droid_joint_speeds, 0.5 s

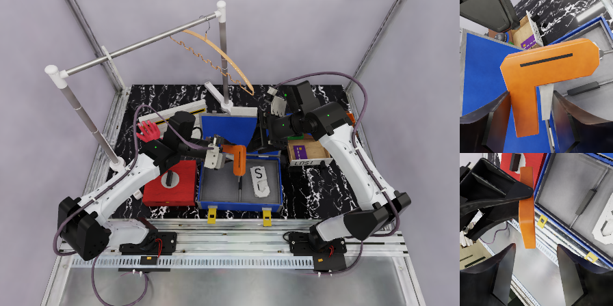R joints 27 83 97 -69 -33 25, 221 -67 306, 18 69 -70, 30 -72 -63, 49. L joints -36 72 61 -19 50 62, 231 9 260, 1 -94 -33, -78 19 -59, 46. Camera -171 12 947, 50 0 -86, 0 -100 0

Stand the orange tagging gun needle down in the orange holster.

[0.00, 0.01, 0.02, -0.01, 0.00, 0.00, 0.42, 0.00, 0.00, 0.00, 0.01, 0.02, 0.00, 0.65]
